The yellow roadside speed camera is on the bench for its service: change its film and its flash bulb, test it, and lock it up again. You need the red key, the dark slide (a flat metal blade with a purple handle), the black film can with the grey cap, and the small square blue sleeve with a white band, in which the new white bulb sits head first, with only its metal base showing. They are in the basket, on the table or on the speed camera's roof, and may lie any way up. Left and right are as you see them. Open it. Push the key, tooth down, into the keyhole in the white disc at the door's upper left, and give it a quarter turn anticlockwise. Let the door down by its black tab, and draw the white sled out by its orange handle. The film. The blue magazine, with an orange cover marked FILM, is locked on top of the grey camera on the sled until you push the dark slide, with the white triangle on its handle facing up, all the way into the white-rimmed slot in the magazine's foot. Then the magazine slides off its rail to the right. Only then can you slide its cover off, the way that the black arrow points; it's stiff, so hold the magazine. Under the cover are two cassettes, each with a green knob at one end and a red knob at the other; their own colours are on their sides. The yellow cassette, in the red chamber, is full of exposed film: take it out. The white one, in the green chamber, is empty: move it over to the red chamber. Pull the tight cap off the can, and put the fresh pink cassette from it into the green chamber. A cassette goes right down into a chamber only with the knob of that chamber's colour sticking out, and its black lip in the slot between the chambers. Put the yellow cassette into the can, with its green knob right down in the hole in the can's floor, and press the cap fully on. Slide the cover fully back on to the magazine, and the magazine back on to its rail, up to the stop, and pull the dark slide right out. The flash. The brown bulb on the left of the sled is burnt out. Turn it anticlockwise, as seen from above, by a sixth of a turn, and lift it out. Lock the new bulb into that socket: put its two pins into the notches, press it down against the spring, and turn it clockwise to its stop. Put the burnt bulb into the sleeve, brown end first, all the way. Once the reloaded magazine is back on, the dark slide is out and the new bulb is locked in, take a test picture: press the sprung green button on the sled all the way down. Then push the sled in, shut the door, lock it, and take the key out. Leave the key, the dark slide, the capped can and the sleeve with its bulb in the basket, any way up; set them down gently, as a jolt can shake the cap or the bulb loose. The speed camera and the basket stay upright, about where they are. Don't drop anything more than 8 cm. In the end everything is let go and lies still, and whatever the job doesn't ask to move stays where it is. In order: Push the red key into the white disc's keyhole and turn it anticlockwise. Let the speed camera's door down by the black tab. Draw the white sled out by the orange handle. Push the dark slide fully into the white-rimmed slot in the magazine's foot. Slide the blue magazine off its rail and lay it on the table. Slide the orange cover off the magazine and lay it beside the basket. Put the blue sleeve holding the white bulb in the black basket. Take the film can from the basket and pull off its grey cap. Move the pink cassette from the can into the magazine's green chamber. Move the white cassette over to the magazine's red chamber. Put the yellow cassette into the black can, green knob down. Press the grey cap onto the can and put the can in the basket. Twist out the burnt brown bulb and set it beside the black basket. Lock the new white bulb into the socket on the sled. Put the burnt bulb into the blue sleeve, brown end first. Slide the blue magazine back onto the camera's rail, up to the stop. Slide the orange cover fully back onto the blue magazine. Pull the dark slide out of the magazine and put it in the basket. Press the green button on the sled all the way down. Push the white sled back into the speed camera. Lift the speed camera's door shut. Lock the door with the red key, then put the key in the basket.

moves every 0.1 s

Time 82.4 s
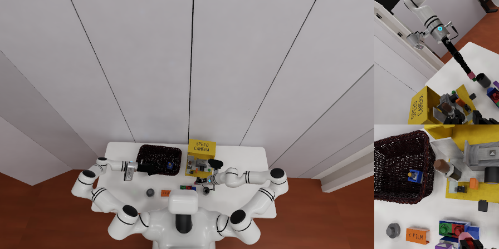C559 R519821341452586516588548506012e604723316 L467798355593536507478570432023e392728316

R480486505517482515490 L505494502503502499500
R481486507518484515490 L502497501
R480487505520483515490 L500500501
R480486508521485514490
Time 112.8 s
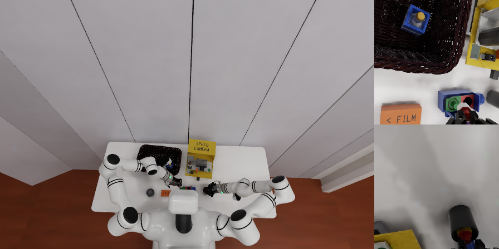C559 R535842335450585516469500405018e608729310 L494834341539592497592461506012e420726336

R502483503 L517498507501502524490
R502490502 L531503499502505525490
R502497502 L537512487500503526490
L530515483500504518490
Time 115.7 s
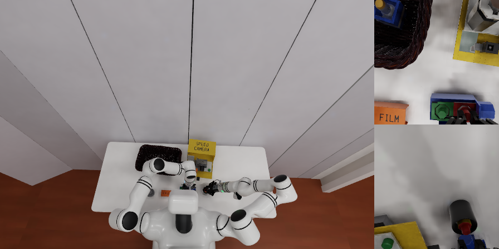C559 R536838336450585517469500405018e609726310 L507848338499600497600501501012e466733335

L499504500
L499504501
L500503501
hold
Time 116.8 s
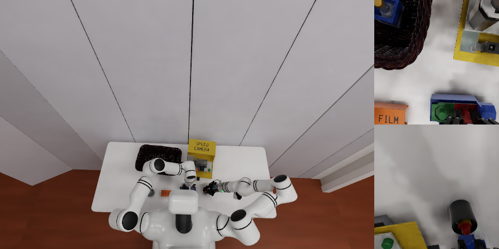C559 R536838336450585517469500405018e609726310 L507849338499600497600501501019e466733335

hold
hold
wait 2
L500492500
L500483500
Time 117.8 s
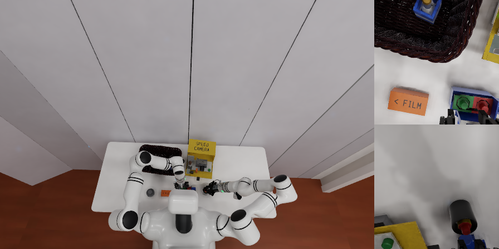C559 R536838336450585517469500405018e609726310 L497841337506600492599495514042e451725340

L437488508493476492500
L437490506492474492500
L436493499489473493500
L436495496488472492500
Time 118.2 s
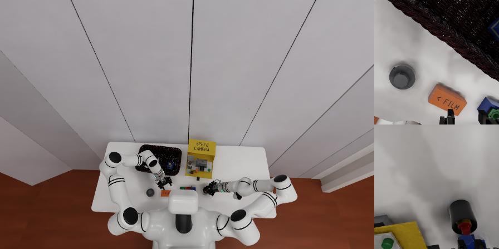C559 R536838336450585517469500405018e609726310 L470836339524596482586488550043e416722334

L437498492486472493500
L438500489484472494500
L450500489486477496500
L459500489488482497500
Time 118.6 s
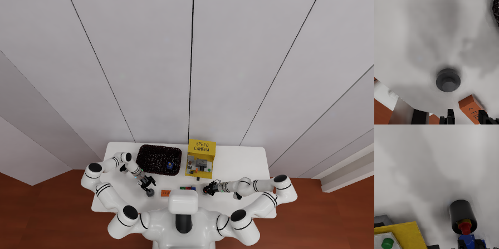C559 R536838336450585517469500405018e609726310 L447836336537589474563496578043e398726323

L476499494492489497500
L484500495495493498500
L496499498498497499500
L498500498
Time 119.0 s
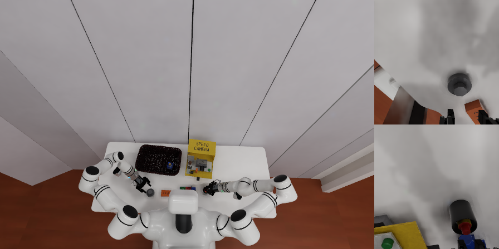C559 R536838336450585517469500405018e609726310 L442836335541587472556500583043e396728320

hold
hold
hold
L499513501
L499527501
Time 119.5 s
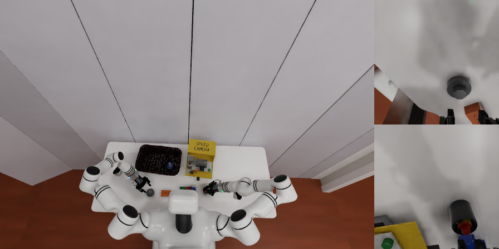C559 R536838336450585517469500405018e609726310 L441837335541587473556500583043e396729320

L502535497499499499500
L505535495
L509528493
L511520493
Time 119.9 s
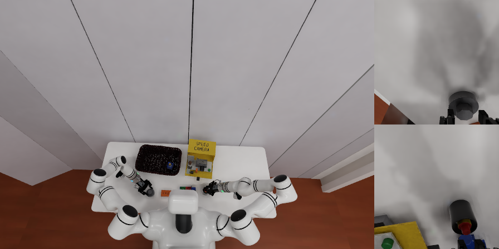C559 R536838336450585517469500405018e609726310 L443850334542587473555500584043e399740321

L506511496
L501504498
hold
hold
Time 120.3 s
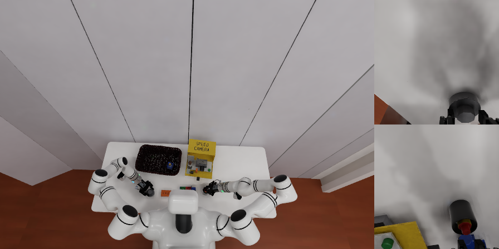C559 R536838336450585517469500405018e609726310 L444853333542586472555500584043e400742321

L499501499500500500460
L499501499500500500460
L500501500500500500471
L500501500500500500475
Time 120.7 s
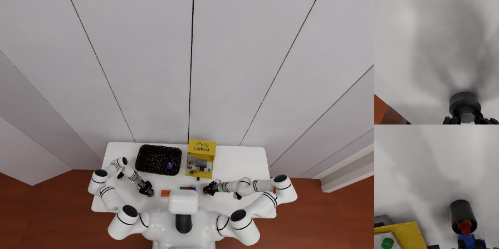C559 R536838336450585517469500405018e609726310 L444853333542586472555500584027e400742321

L500501500500500500475
L500501500500500500475
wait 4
R501500500498504502500 L500494500
R503500500497509503500 L500487500
R508500502494519506500e516511477 L509478507501499501490
R513502497490526508500 L519474513
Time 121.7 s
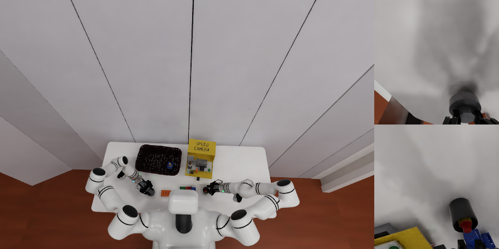C559 R537838336448582521451492413018e612728305 L447847334542586472554501584027e400737322

R516503497488531511500 L536473521501498500490
R515502497487533513500 L546474525501496500490
R517503498486534514500 L556477522501497499490
R516501501487533516500 L558482516501497499490
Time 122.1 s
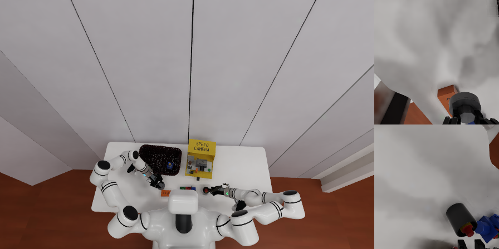C559 R543839335444576532421464450018e617731295 L466838342543587476548501588027e407731329

R516501501487531517500 L562486510501496499490
R514498504488529517500 L564489506500496499490
R512498504488528518500 L564490503500497499490
R512500500487528519500 L565491502501497499490
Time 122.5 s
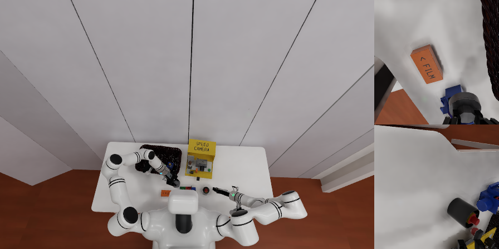C559 R550838336442568545423437496018e617732294 L491834344545587479540501591027e420728336

R512501498487527520500 L565491502501497499490
R512500499487526521500 L564491502500497499490
R510501498489520518500 L563494498500496499490
R507500499491516515500 L563498492500496500490
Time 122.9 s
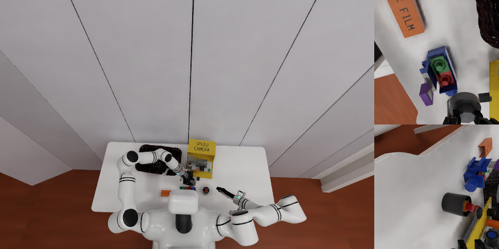C559 R555838336441560554449420532018e617737291 L516831344547587483533500594027e438727340

R504500499494510510500 L560506483500497500490
R503501499496506506500 L559511477500497499490
R501501499498503503500e501503494 L541514479
Re501502494 L525512486500500499490
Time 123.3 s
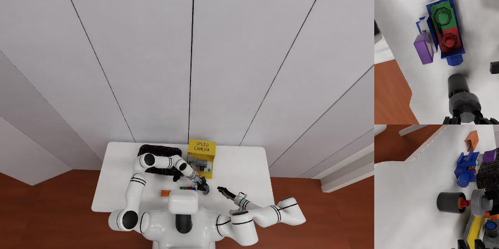C559 R555838336440557556458418539018e617739290 L535835337548586485529500596027e455729339

R501501498 L509508494
R501501499 L504502496
hold
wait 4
L500501500500501499490
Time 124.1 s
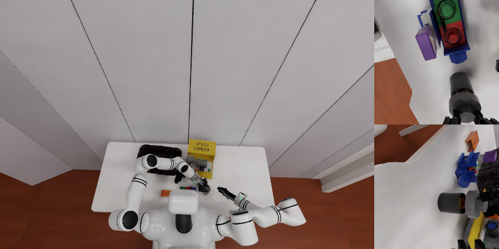C559 R555838335440557556458418539018e617739289 L536837336549586485529500596027e457730339

L500502501500502498490
L499505500
L499506499
L500506498
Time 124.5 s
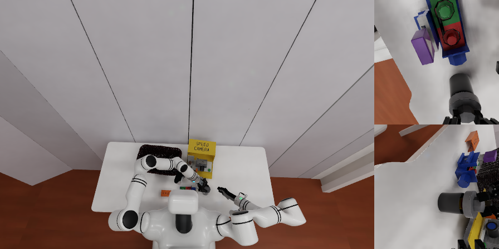C559 R555838335440557556458418539018e617739289 L537838336550585485530500595027e456733339

L500506500
L500506500
L500506499
L500506498
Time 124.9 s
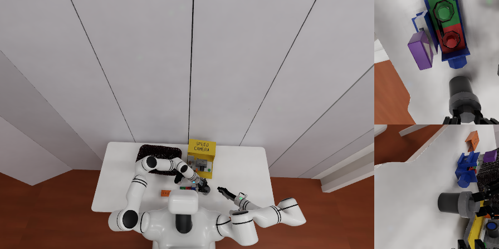C559 R555838335440557556458418539018e617739289 L537841336550585485530500595027e456735338

L499506499
L499506500
L500505500
L500504499
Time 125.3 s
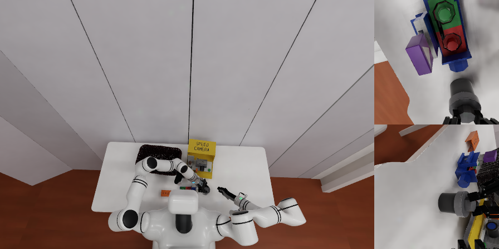C559 R555838335440557556458418539018e617739289 L537843336550585485530500595027e456737338

L500503499
L500503499
L499504499
L499504499
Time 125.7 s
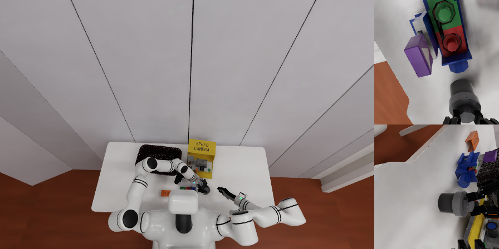C559 R555838335440557556458418539018e617739289 L537843336550585485530500595027e456738338

L499504499
L500500500
L500500500
hold
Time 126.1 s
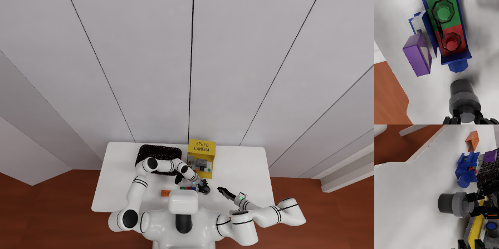C559 R555838335440557556458418539018e617739289 L537843336550585485530500595027e457737337

hold
hold
R498496504502497498500 L500492500
R496493509504495495500 L500483500
R491482522509488489517 L496475504500498500490
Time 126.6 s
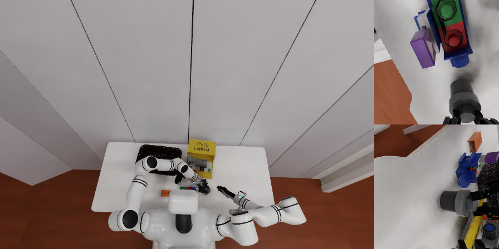C559 R555837337440558556454419535018e617737290 L537841335549585484531500595027e456735338

R487475530512482485517 L492473508501497500490
R485467540515478482511 L479465517501494500490
R484466542516476480500 L468458523501490501490
R484465543517476482500 L460457529502488502490
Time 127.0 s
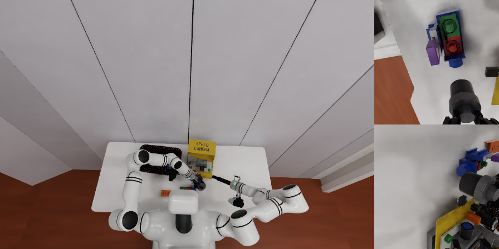C559 R548825353440564548426433498034e615722301 L527826340549586488520502598027e447719340

R484467541516475483500 L460457530502488501490
R485472533514478485500 L456467531502487501490
R487475529512482488500e482474518 L452476531501486502490
R493485517507489492500 L448487531500484501490
